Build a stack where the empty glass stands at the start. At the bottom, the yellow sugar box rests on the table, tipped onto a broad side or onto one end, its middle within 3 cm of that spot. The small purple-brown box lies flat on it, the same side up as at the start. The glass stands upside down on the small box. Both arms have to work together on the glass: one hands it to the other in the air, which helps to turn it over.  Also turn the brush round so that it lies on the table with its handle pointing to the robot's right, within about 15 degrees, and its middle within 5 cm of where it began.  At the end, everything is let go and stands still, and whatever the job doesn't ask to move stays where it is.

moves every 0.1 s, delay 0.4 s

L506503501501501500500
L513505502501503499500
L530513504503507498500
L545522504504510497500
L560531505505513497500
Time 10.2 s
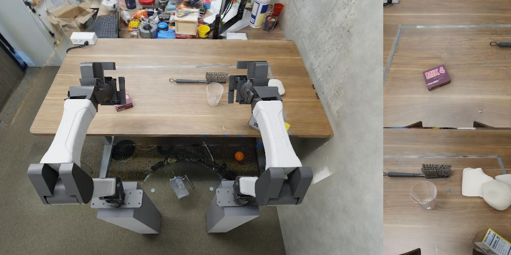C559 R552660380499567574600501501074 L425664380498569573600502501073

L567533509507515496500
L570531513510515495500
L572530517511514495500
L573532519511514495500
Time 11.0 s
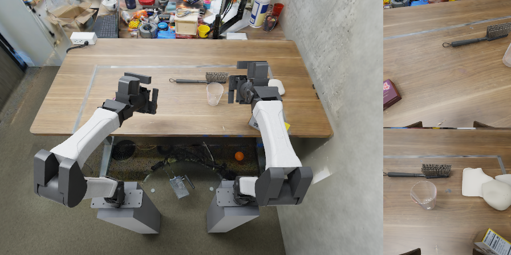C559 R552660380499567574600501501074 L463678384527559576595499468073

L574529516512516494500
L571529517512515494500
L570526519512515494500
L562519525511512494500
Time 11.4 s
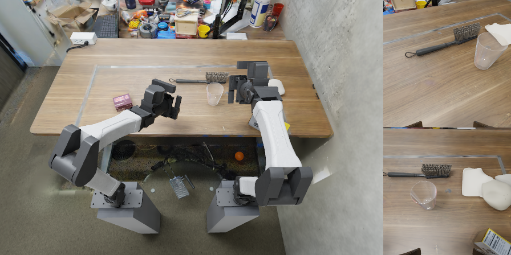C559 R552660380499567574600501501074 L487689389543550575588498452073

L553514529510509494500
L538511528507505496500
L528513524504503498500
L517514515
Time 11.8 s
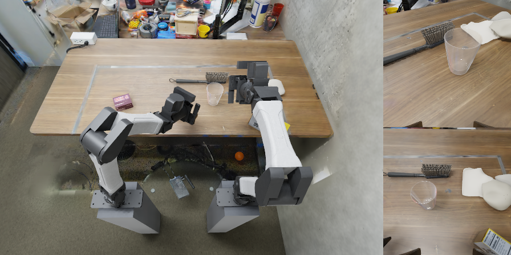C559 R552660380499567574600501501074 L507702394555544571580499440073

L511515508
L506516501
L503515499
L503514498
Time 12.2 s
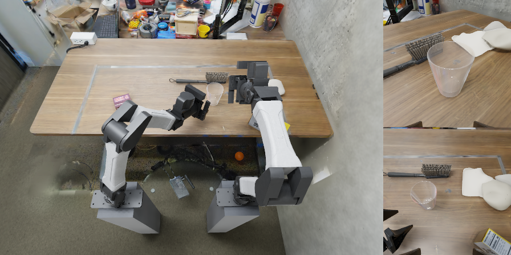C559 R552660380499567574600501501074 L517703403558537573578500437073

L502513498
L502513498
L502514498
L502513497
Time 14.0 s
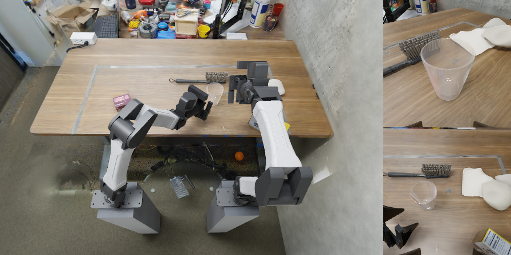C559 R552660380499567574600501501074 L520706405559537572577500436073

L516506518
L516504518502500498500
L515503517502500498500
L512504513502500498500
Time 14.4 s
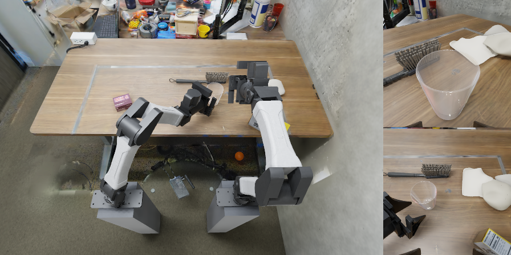C559 R552660380499567574600501501074 L526707412560533573577500436073

L510506511
L507507508
L506506506
L502506502
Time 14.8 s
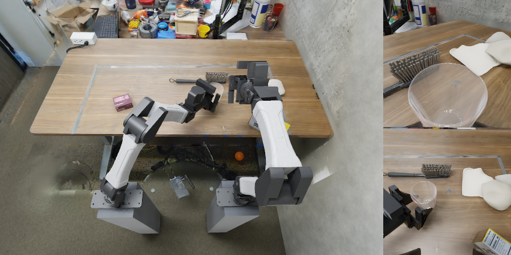C559 R552660380499567574600501501074 L531706419561528574577500436073

L500507500
L499509499
L499509499
L499509499499500501460
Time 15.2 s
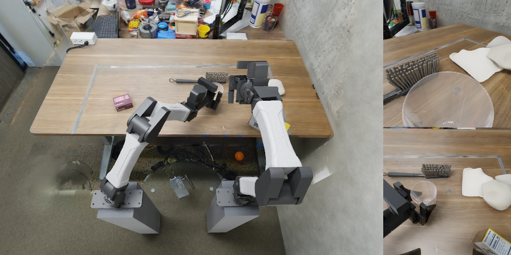C559 R552660380499567574600501501074 L534706421562526574577501436073

L499509499499500501460
L499509499499500501460
L499508499499500501460
L499508499498500501460
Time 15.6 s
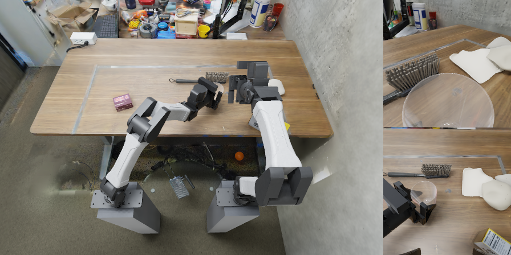C559 R552660380499567574600501501074 L534706421562526574577501436072

L497501497
L495493495
L487476489
L478459484498498502490
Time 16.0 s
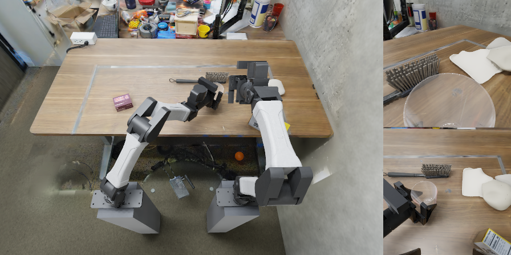C559 R552660380499567574600501501074 L534706421562525574577501436071

R496502505500502502500 L456452476498495501490
R493503509500504505500 L440446475500492499490
R484509523499510511500 L429441477504489496490
R475515535498516516500 L423436485508486494490
R466520549498523523500 L421432490511484492490
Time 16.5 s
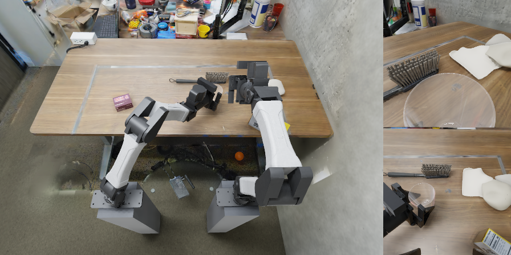C559 R552660380499567574600501501074 L529705416561533573577500436071

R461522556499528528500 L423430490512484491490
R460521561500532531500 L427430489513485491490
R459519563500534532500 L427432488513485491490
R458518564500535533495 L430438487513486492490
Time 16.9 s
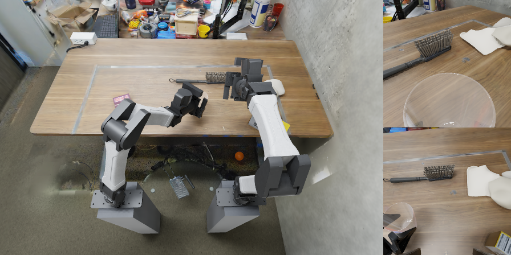C559 R545665388498569572599513491074 L505702403552541575582501443071

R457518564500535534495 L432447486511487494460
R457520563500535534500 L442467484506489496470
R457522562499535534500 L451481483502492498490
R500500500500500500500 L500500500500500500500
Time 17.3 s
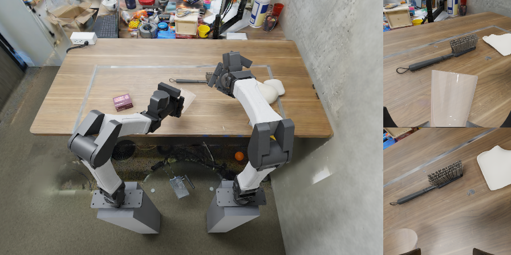C559 R531673406498572569585538463070 L482688398542534584589501455030

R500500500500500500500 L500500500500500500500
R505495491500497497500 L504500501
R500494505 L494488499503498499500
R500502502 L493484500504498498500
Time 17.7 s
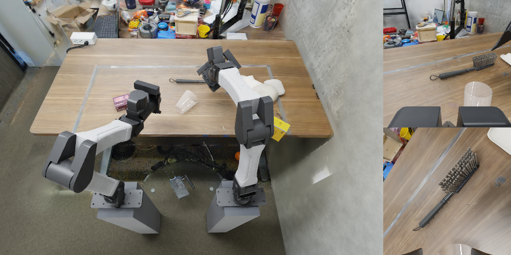C559 R517680423497572569560556443068 L466680395533527590594501466000

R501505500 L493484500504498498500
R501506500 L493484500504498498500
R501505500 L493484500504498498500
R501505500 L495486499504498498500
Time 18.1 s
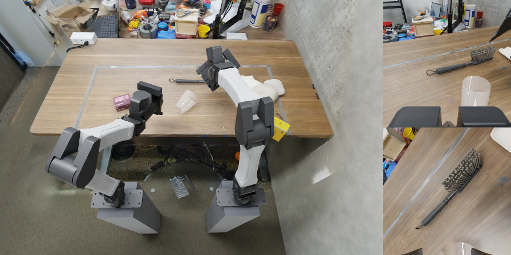C559 R518677420497571570564555446068 L470684395535531588593501462000

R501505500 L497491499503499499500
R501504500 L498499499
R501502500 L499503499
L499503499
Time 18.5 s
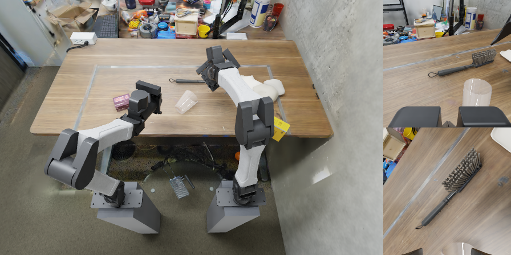C559 R518678420497572570564555446068 L468680396535528590593501464000

hold
hold
hold
hold
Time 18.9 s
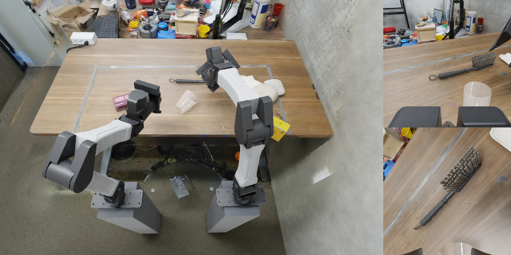C559 R518679421497572569564555446068 L468680395535528590593501464000

hold
hold
hold
hold
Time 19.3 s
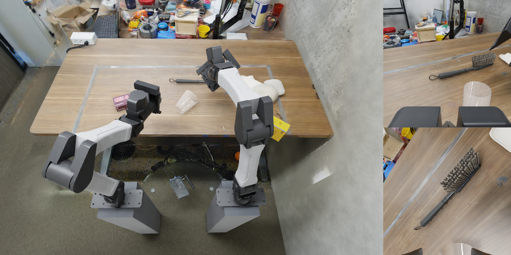C559 R519679421497572569563555445068 L468680395535527590593501464000

hold
hold
hold
hold
hold
hold
L500500500
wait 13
R506499499 L502500501498501501514
R513498498 L504501502496501502507
R530496495 L510502504490503506513
R543494490 L516502507485505509500
R548493486 L522508508478508514523
R545489484502497499500 L525518504472510517511
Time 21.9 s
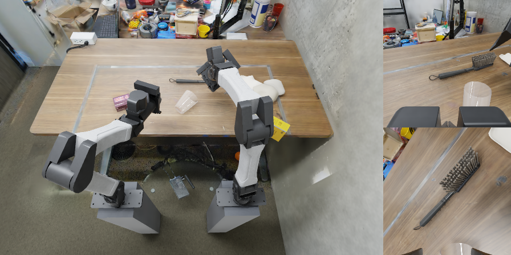C559 R520679421498572569563555445068 L468680395535528589593501464012

R528488487502495499500 L526529497466511520521
R514491488502494499500 L525535491463512521511
R502494491502494499500 L523536487462512522522
R497497491501494499500 L521535484462512522512
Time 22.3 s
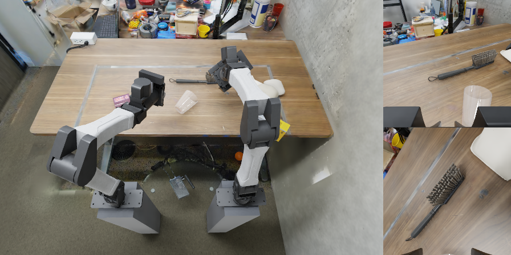C559 R537678420501574568560554441068 L473675402535541584592504460030

R495496492501495499500 L519534482462512521521
R495495493502496499500 L517533481462512521511
R495495494502497499500 L513538480465510519515
R496495494502497499500 L510543478468509518505
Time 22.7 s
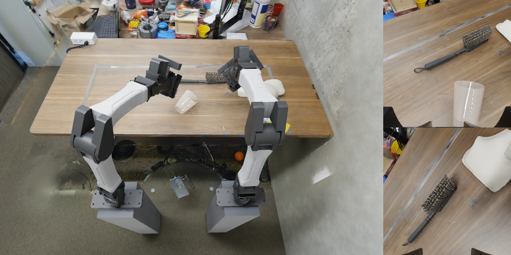C559 R542677419499573568560555442068 L483679407533569565586506450057

R497495496502497499500 L503544474474506514505
R499496499 L499540475480504510500
L496530477485503507500
L500519486491502504500
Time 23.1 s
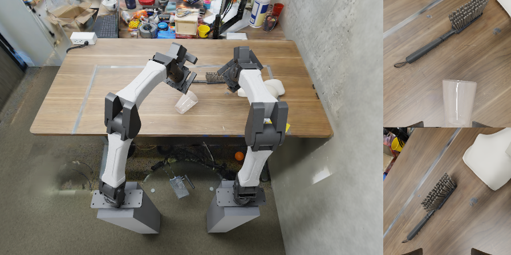C559 R541677418499573568561554443068 L490685411526588541580504441074

L504514493495502502500
L505511495497502500500
L506509497
L506510497
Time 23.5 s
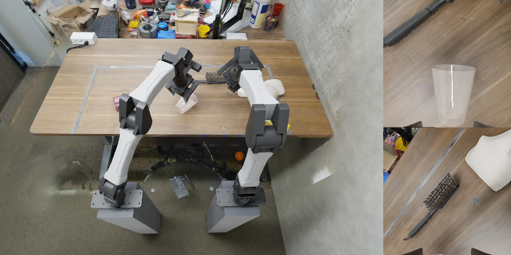C559 R541676418498572569563555445068 L489693406519595526579502438074

L507508497
L507508497
L506508498
L505507499
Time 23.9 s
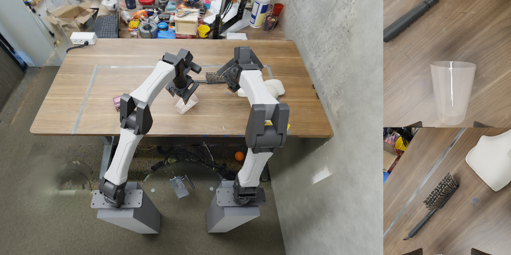C559 R541676418498572569563555445068 L489694405518595525578501438074

L503506500
L501505501
L500504501
L500502501
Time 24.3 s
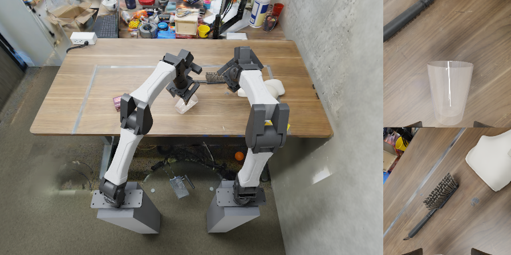C559 R541676418498572569563555445068 L490695405519595524578500437074

hold
L500497501
L500496501
L500496501
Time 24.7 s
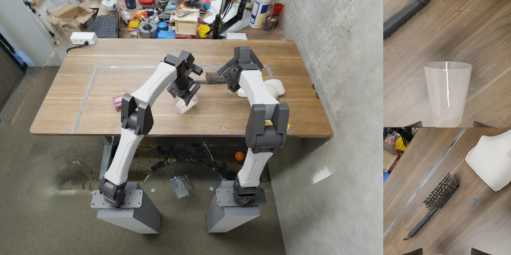C559 R541676418498572569563555445068 L491697404519595523578500437074

L500496501
L500496501
L500496501
L500496501
L500497500
L499498500
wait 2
L500501500
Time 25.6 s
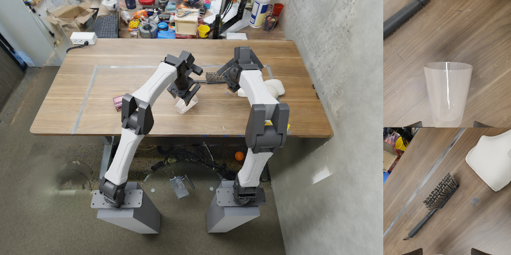C559 R541676418498572569563555445068 L491697405520595524578500437074

R500500500 L501504501501500500500
R500500500 L502511503502501499500
L503518505503502499500
L505517506503502499500
L508509510504501497500
L510505513505501497500
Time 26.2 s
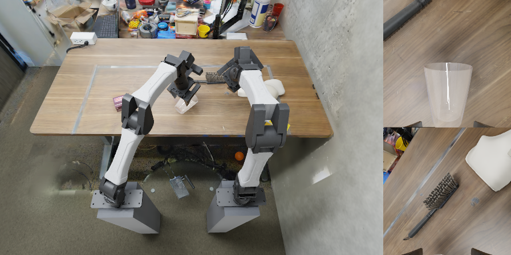C559 R541676418498572569563555445068 L491699405519595523578500437074

L509512511503501498500
L508516508
L507521507499501500500
L506520505
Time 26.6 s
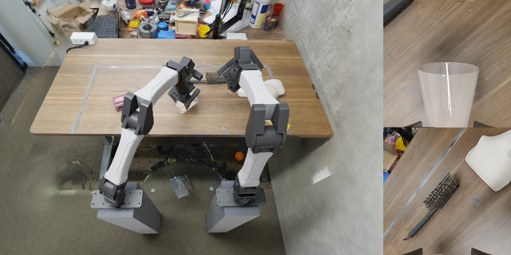C559 R541676418498572569563555445068 L491705406519595523577500436074

L505516503
L503511500
L503507500
L503507500
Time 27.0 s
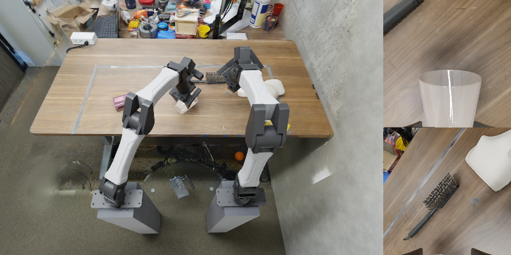C559 R541676418498572569563555445068 L493708408520595525577500436074

L503507500
L503507500499501500460
L503507500499501500460
L502506500499500501460
L501506498499500501460
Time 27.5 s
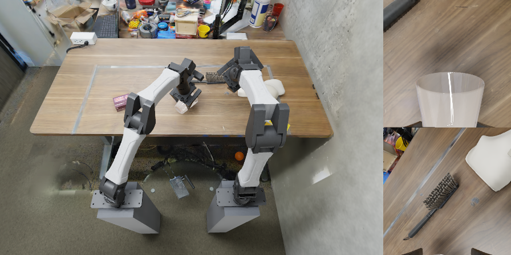C559 R541676418498572569563555445068 L493709408520595524577500436074

L500506498498500501460
L498501496
L497496495
L493482491
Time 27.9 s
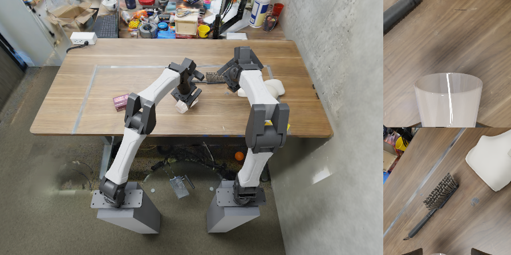C559 R541676418498572569563555445068 L494709409521595525576500435066

L490468488
L487453486499495499490
L486439489501490495490
L487434494503482491490
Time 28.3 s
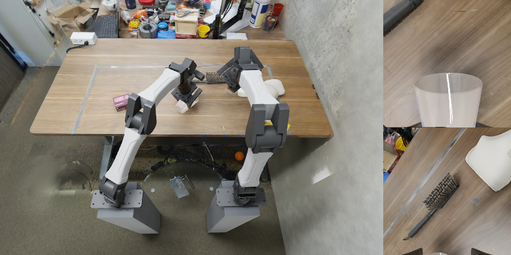C559 R541676417498572569563555445068 L494709409521595525576500435066

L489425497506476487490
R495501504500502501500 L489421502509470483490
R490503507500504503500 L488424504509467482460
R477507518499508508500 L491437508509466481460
